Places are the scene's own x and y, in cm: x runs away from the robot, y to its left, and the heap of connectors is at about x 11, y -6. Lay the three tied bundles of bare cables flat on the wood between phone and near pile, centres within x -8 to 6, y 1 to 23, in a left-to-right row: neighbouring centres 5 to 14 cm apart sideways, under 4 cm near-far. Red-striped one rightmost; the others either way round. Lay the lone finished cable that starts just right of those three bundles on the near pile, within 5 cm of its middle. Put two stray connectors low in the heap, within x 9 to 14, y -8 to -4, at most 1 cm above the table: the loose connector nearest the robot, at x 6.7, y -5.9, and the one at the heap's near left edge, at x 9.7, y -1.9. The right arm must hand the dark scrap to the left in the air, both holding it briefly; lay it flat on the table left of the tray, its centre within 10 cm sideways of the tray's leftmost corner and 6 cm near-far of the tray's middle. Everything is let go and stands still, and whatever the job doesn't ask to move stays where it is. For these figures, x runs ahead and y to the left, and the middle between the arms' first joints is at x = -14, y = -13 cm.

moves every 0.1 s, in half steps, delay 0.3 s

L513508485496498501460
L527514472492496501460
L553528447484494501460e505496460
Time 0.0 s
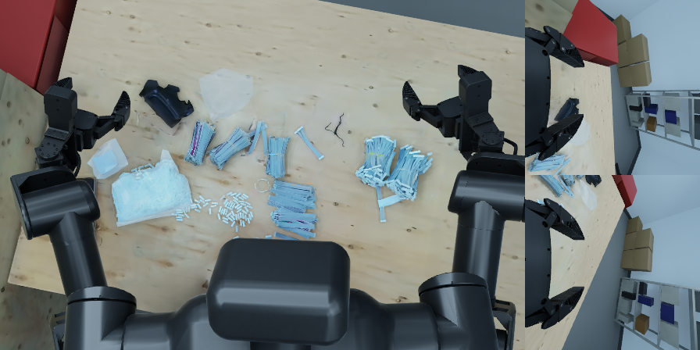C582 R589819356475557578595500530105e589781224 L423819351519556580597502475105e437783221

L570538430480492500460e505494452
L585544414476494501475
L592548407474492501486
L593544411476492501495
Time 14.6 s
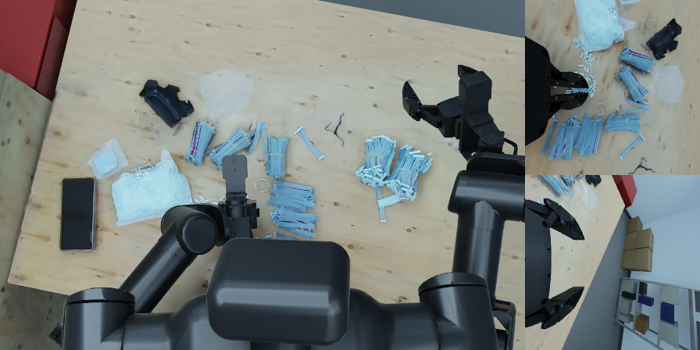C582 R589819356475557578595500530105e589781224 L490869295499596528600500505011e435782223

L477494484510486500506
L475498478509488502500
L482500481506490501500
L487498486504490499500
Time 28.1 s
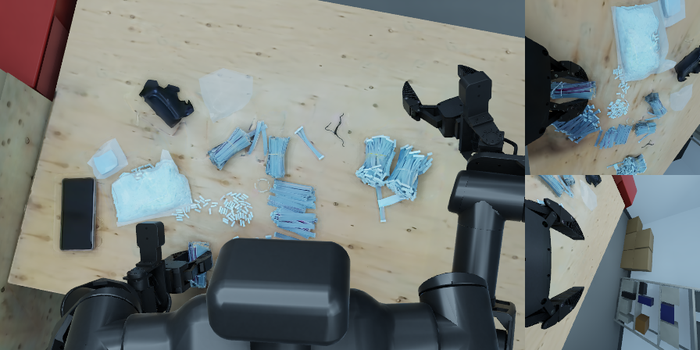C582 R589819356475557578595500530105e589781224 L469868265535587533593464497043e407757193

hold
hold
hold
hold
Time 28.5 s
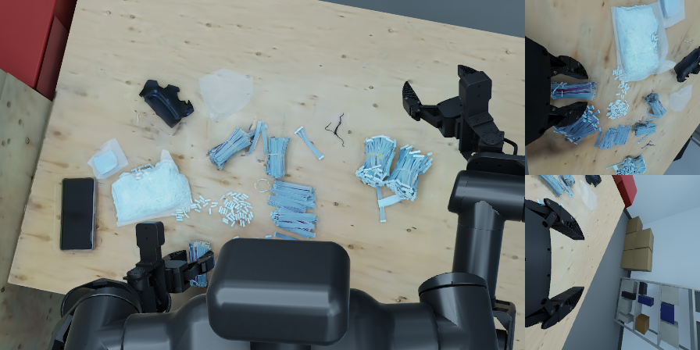C582 R589819356475557578595500530105e589781224 L468868266535588533593464497057e407757193

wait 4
L500486500
L500472500
L501442504500502500505
L501418508500504500505
L510430541505514505512
L519456566506524511510
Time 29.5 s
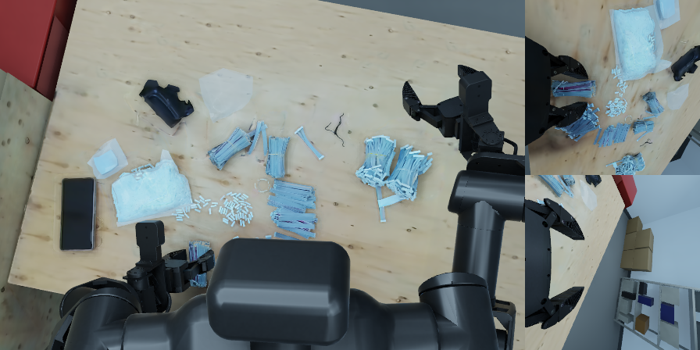C582 R589819356475557578595500530105e589781224 L469864266535588533593464497058e406756193

L530476606509536515508
L535488632511544516500
L535492640514544518500
L534494634514542518500e543556638
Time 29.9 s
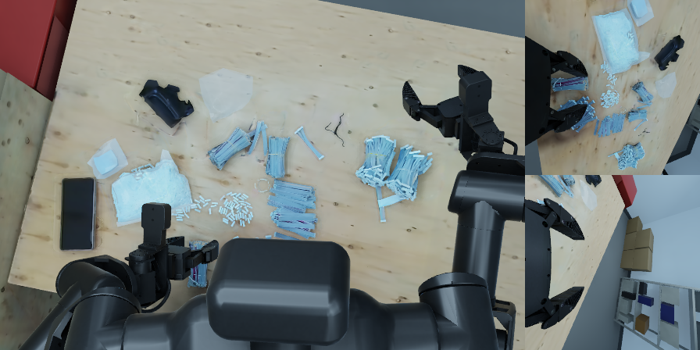C582 R589819356475557578595500530105e589781224 L471853274534589529594470484069e403757201

L537494627511542516500e543536642
L536494625511542516500
L532494624509542517500
L531496622510542519500
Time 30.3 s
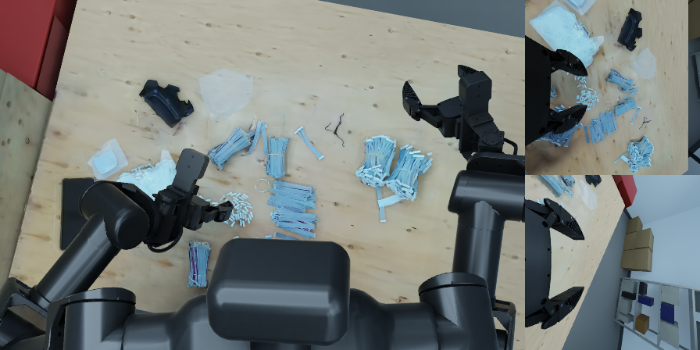C582 R589819356475557578595500530105e589781224 L478853299531592525586484452071e409770229

L522496594509530515500
L513496557506518509500
L504502522501508504500
L501500508
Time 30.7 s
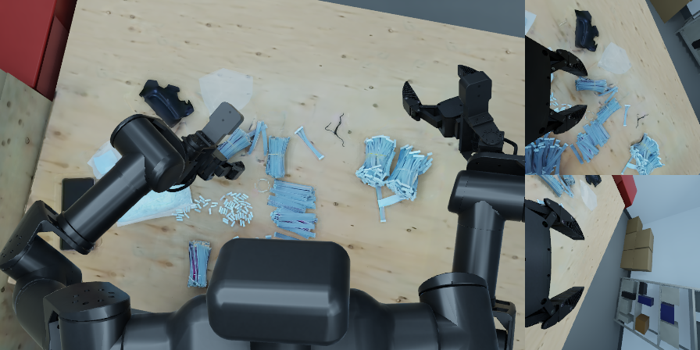C582 R589819356475557578595500530105e589781224 L485852323527593523570497429071e416769256

hold
hold
hold
L500510498
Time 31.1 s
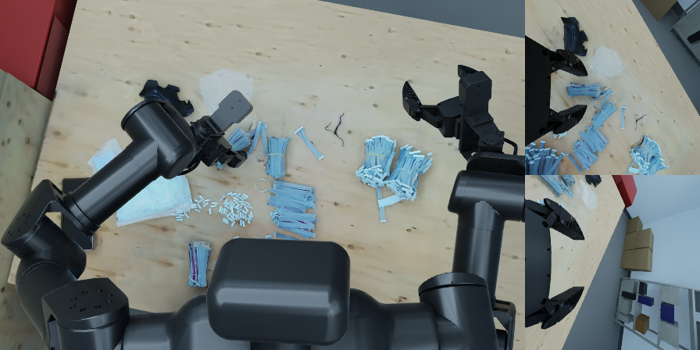C582 R589819356475557578595500530105e589781224 L486852328526594523566500425071e418767263

L498518498
L498538498500502500495
L497556496500502500495
L497568494498502502493
L497572494498500502495
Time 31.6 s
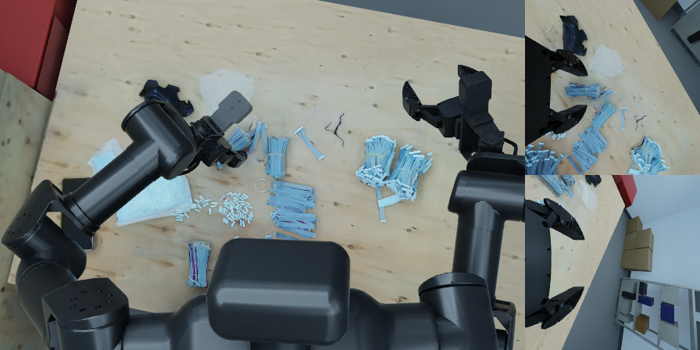C582 R589819356475557578595500530105e589781224 L486854328527594523566500425071e419767263

L499554494
L497536493
L499516494498500500460
L499506494498500500460
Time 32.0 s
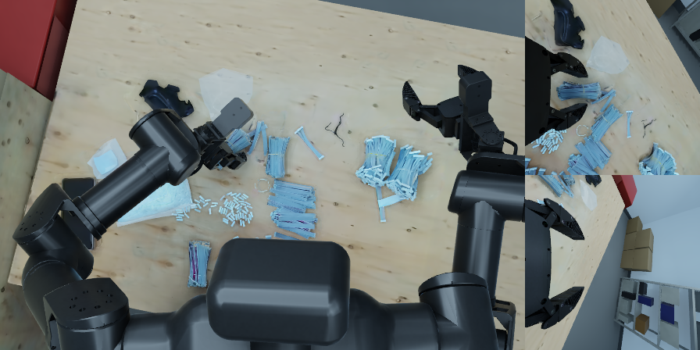C582 R589819356475557578595500530105e589781224 L486867328526594523565501424064e421769263

L500502498500500498460
L500502498500500498460
L497502496500500500460
L499502496500500500460
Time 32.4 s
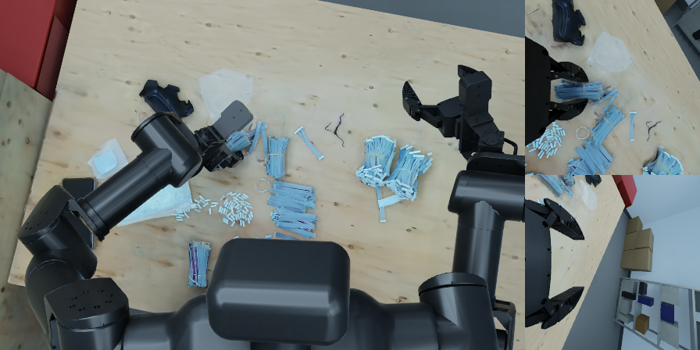C582 R589819356475557578595500530105e589781224 L486869328526594522565500424041e422769263

L499484496
L500466498
L500430500
L497404496
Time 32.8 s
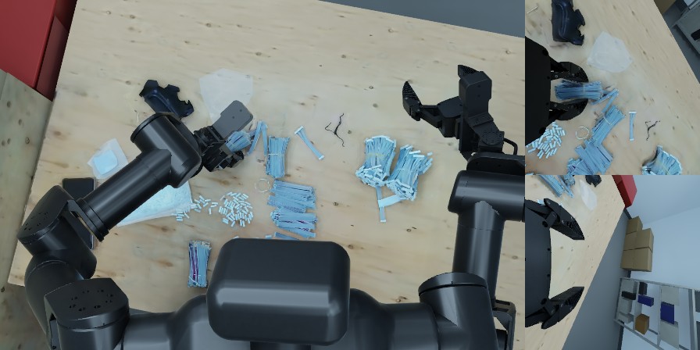C582 R589819356475557578595500530105e589781224 L486869327526594522565500424041e422769263

L495420497
L497448493
L499476492
L502490500
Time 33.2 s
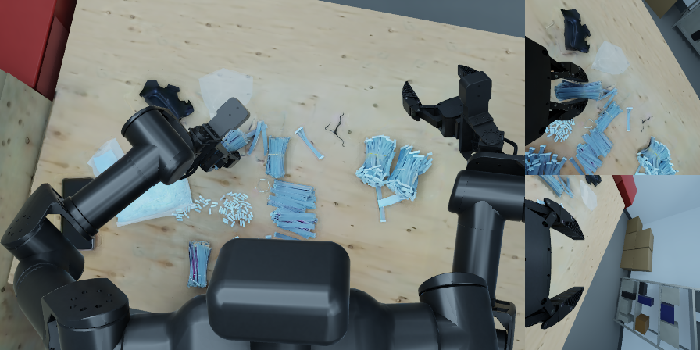C582 R589819356475557578595500530105e589781224 L484856325526594522565500424041e417767262

L502496502
hold
L503498504
L503498504
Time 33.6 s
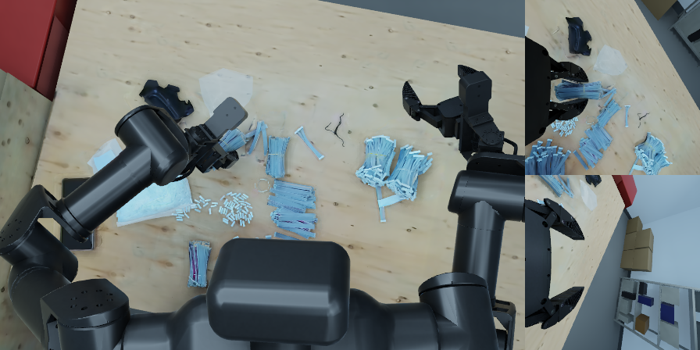C582 R589819356475557578595500530105e589781224 L484852324526594522565500424041e415766260

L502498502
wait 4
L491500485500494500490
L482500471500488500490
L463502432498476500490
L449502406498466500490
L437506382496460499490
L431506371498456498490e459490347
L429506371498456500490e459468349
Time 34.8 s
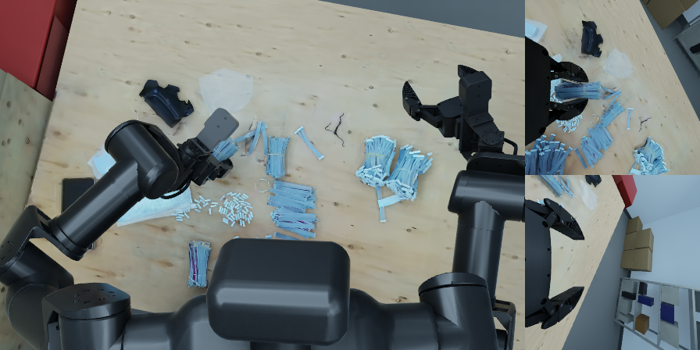C582 R589819356475557578595500530105e589781224 L478851316523594527575501433041e412768249

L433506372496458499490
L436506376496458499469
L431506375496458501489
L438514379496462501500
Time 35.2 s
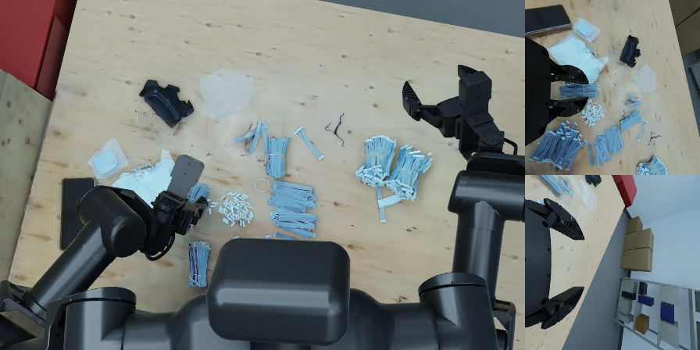C582 R589819356475557578595500530105e589781224 L465851293514593533592500460021e405766220

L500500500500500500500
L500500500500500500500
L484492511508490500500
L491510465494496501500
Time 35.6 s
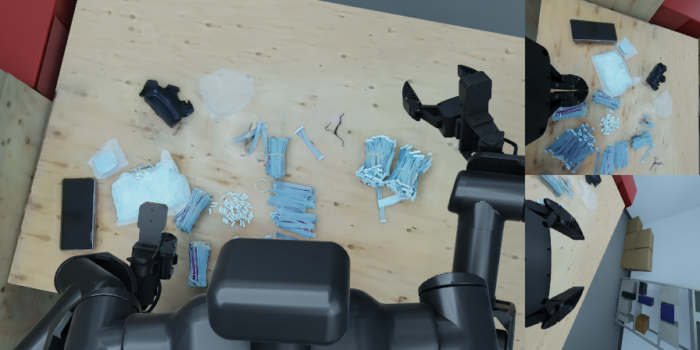C582 R589819356475557578595500530105e589781224 L454852273506594534599500484000e400754198

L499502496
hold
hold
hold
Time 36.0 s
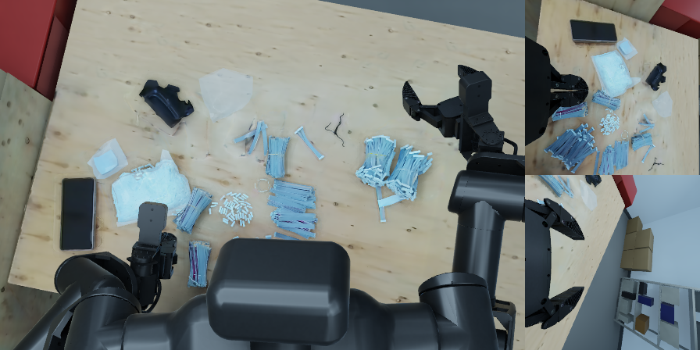C582 R589819356475557578595500530105e589781224 L453852274505593536599500486000e400754199

hold
L505500507500508500540
L511502516500514500540
L521502535500528500540
L531504547498538500540
L531500557500540502533
L531500555500538502522
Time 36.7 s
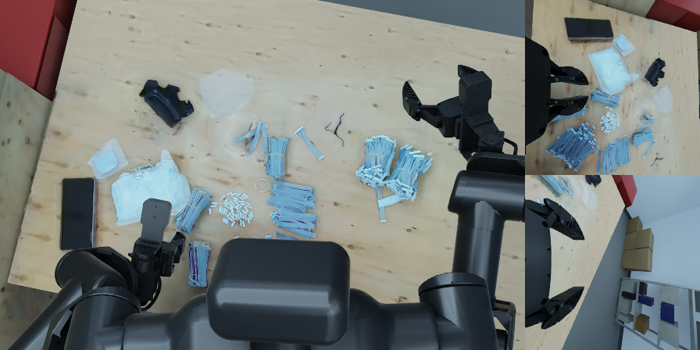C582 R589819356475557578595500530105e589781224 L455852276508594534598499478032e400755202

L522500543500528502509
L516500532502518502500
L509500515500510500500
L503500504
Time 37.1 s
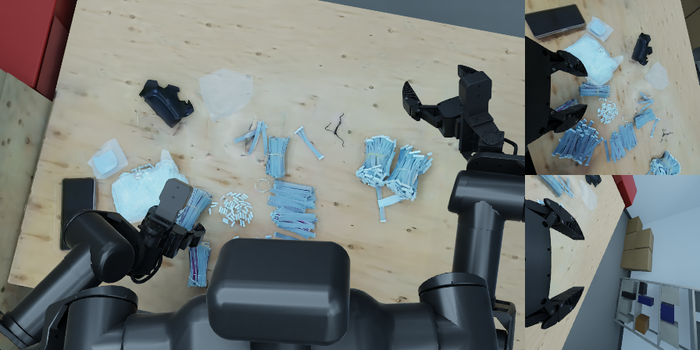C582 R589819356475557578595500530105e589781224 L461853285516594530588500452070e399760216

hold
hold
hold
L500510498
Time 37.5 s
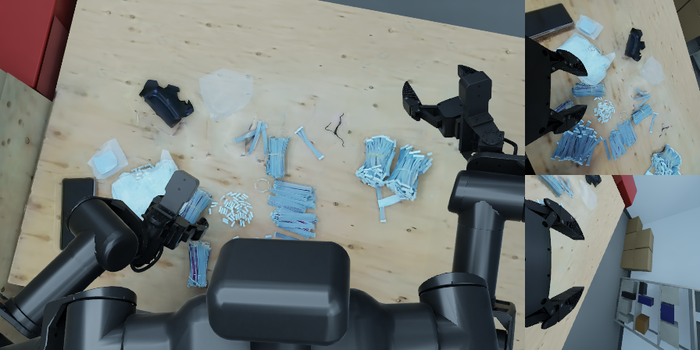C582 R589819356475557578595500530105e589781224 L463852288518594529585500447071e399761221

L500518500
L500538500500498500495
L502552502500498500495
L501562496500500500493
L502562498
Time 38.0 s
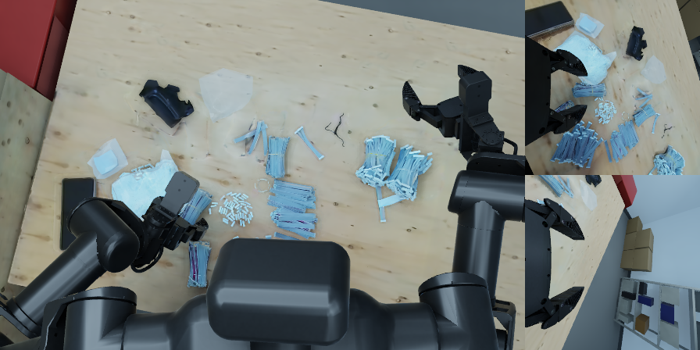C582 R589819356475557578595500530105e589781224 L463855288518594529585500447071e400762221

L501546496
L502528498
L500512502500500500460
L502504500500500500460
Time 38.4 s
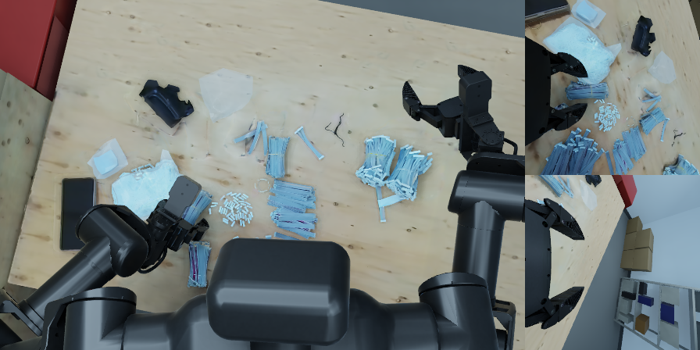C582 R589819356475557578595500530105e589781224 L463867288518594529585500447064e402765221

L502500502500500500460
L502500502500500500460
L502500502500500500460
L500500502500500500460
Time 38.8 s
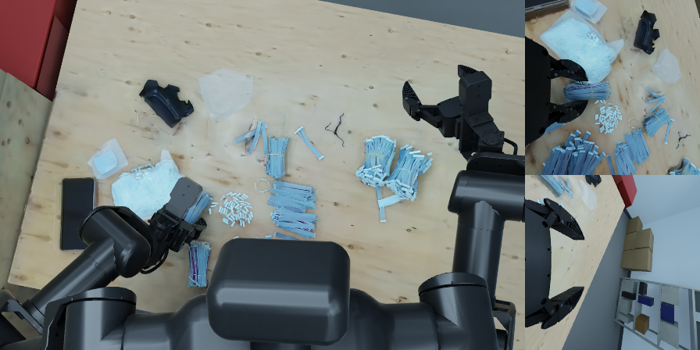C582 R589819356475557578595500530105e589781224 L463870288518594529585500447047e403766222

L500482500
L500462500
L497430496
L494410489
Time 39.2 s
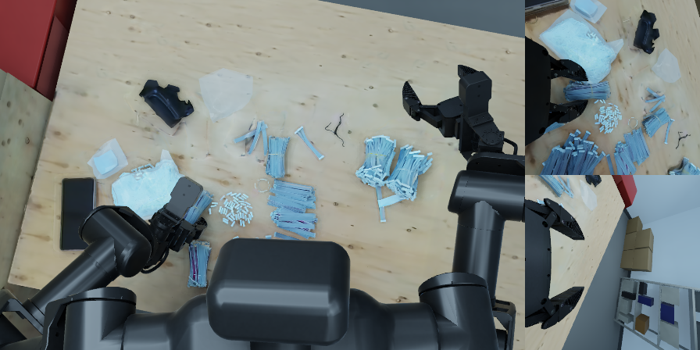C582 R589819356475557578595500530105e589781224 L463869288518594529585500447047e403765222

L492426489e483478475
L492452489e489484476
L496478491
L499492496
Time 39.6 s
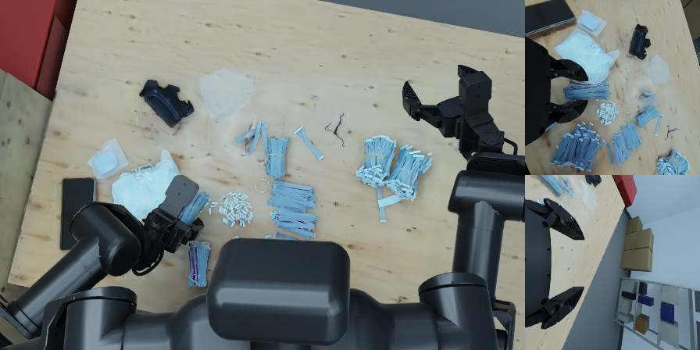C582 R589819356475557578595500530105e589781224 L462856287517594529585500447047e399761220

hold
hold
hold
hold
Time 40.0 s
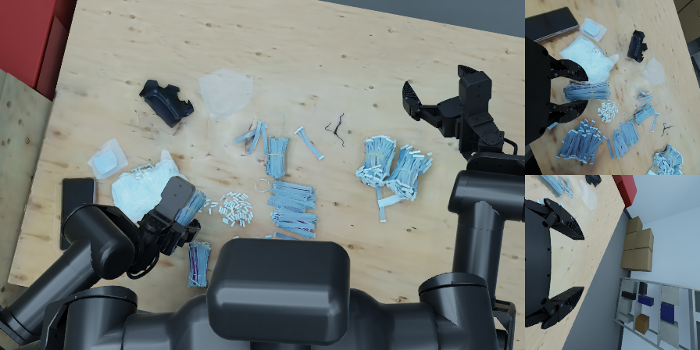C582 R589819356475557578595500530105e589781224 L461851285518594529585500447047e398760217

L490500481500490500490
L481500465500480500490
L466504431498464498490
L455504411498452498490
L450514396496450501490
L454518397498452500490
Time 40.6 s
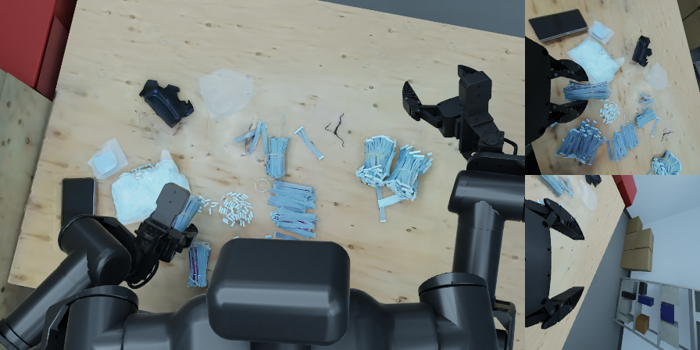C582 R589819356475557578595500530105e589781224 L458851281514594532590501457047e398757211

L464546417498466498490
L473572434496480499490e541502447
L480578461496490501490e539522472
L491574475
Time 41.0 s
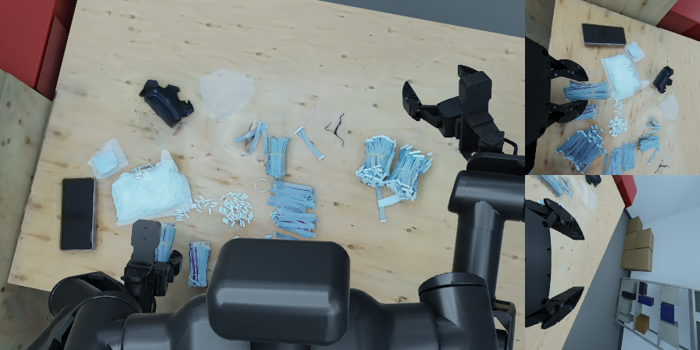C582 R589819356475557578595500530105e589781224 L449854264504593535599500490047e400748192

L495546497
L500522500
L501508504502500500514
L500504502502500500511
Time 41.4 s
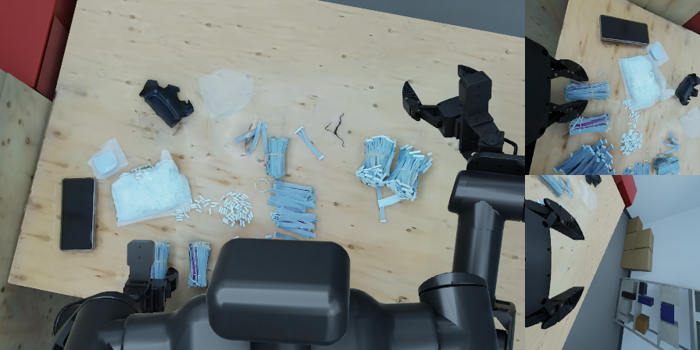C582 R589819356475557578595500530105e589781224 L446868256501594533600500497047e406751186

L500502502500500500509
hold
hold
hold
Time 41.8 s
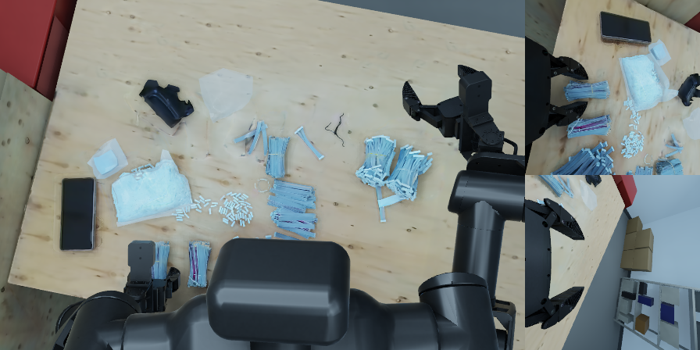C582 R589819356475557578595500530105e589781224 L446870257501594534600500497055e407752186

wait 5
L500482500
L500466500
L505440503502500500505
L507422505500500500505
L535434532502502500513
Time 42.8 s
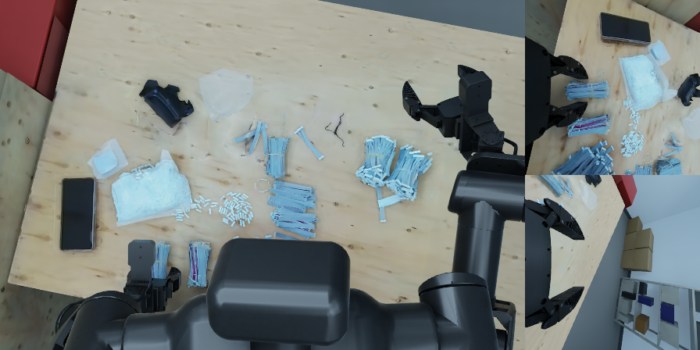C582 R589819356475557578595500530105e589781224 L446868257501594534600500497057e407751186

L556454561506504501511
L579474583508504499508
L589488591507504497500
L597494602509504496500e576596549
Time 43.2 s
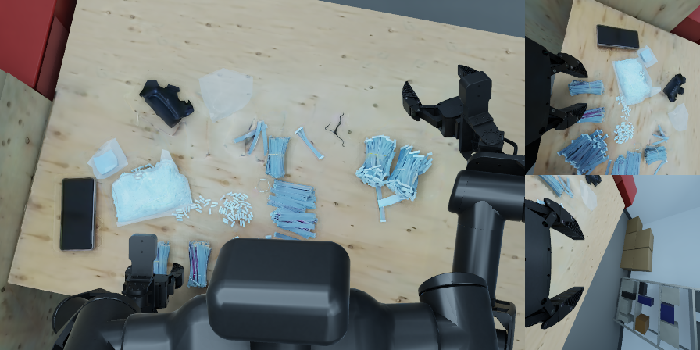C582 R589819356475557578595500530105e589781224 L450856260500594534600501496066e405750187

L597494604510504498500e586592557
L599492605510504498500
L597494604510504498500
L594496598508504499500
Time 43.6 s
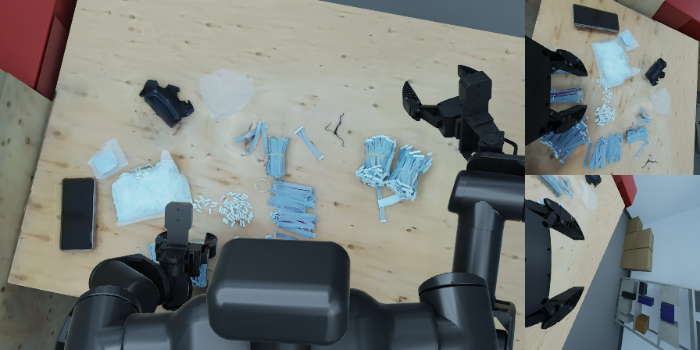C582 R589819356475557578595500530105e589781224 L467854278502592538600500494071e418766195

L589496593508504499500
L592494597508504499500
L594496598508504499500
L589494595508504499500
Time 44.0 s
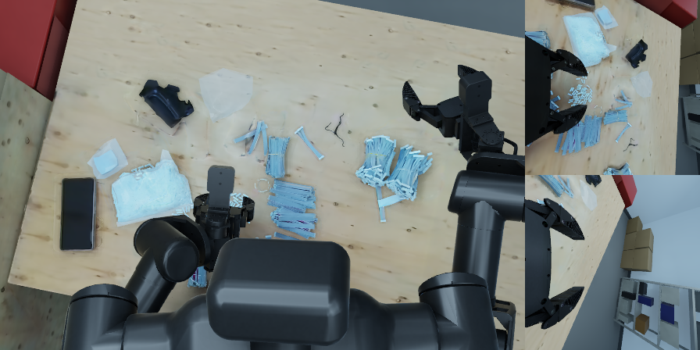C582 R589819356475557578595500530105e589781224 L487853298504590543600500491071e434780210

L582496586506502499500
L561496564e525500579
L543496545504502499500e503496567
L515500526
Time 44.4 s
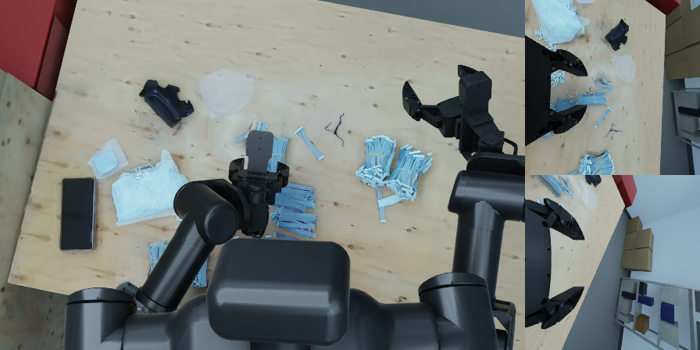C582 R589819356475557578595500530105e589781224 L505852317505588548599500489071e448785227

L505502507
hold
hold
hold
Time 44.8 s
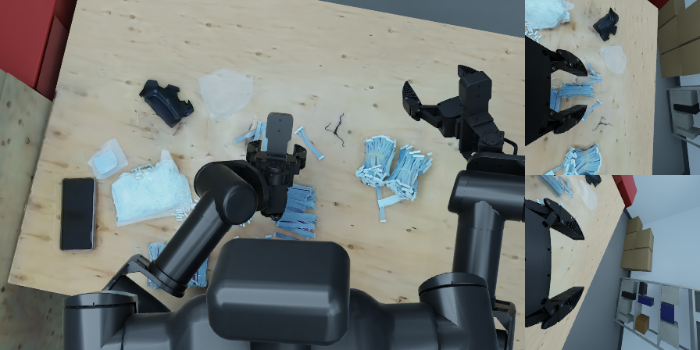C582 R589819356475557578595500530105e589781224 L513852324506587550599500488071e451784237

hold
L499508496
L498516490
L495540485498500500495
L494560479498498500495e479498506
L494570481498498502493e480498514
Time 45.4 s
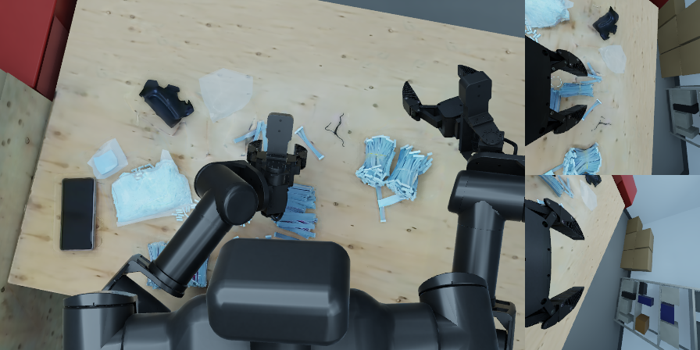C582 R589819356475557578595500530105e589781224 L513853324506586550599499488071e451784238

L496572491
L499550496
L497532496
L500512502500500500460
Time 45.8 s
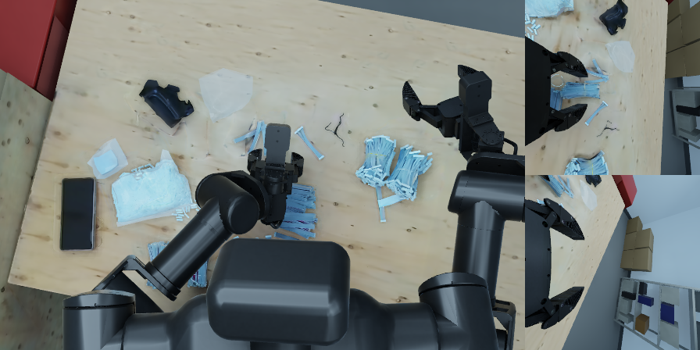C582 R589819356475557578595500530105e589781224 L512864322506587550599499489065e448784238

L500504500500500500460e492498510
L502500500500500500460e492498510
L498500500500502502460
L498500500500500500460
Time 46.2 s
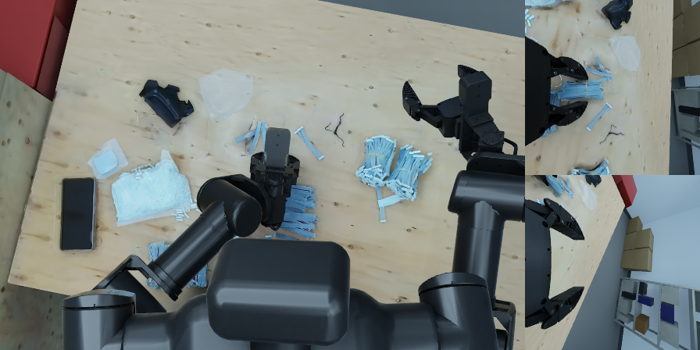C582 R589819356475557578595500530105e589781224 L512870321506587549599500489049e449784239

L498500500500500500460
L498482500
L500464498
L497432496
